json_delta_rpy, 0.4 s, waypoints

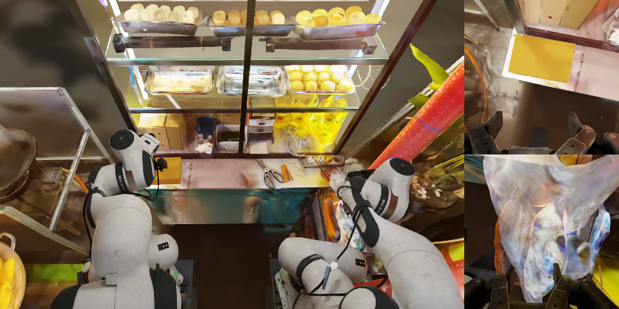R 211 -498 208, 0 0 -100, 12 -99 0, 53. L 369 318 262, 25 5 -97, 19 -98 0, 89. Camera -162 -3 1203, 54 -1 -84, -1 -100 1

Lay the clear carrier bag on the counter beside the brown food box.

{"right": {"position": {"x": 99.6, "y": 103.2, "z": -4.2}, "rotation": {"roll": 0.0, "pitch": -0.1, "yaw": 18.0}, "grip": 0.14}, "left": {"position": {"x": 0.0, "y": -0.1, "z": -0.1}, "rotation": {"roll": -0.1, "pitch": -0.1, "yaw": 0.0}}}
